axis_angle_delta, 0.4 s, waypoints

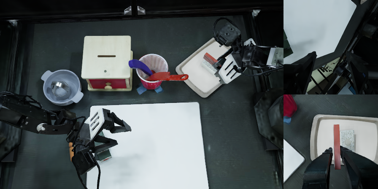R 161 -247 115, 40 41 -82, 69 -73 -2, 9. L -53 52 120, -10 -77 -63, 36 -62 70, 60. Camera -215 -2 866, 35 -1 -94, -4 -100 0

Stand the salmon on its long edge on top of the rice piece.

right position: 3.2 -2.2 -4.5; rotation: -0.20 -0.05 -0.98 5.8; gripper: 0.0
left position: 1.5 3.1 -0.3; rotation: 0.84 0.49 -0.22 16.1; gripper: 6.1
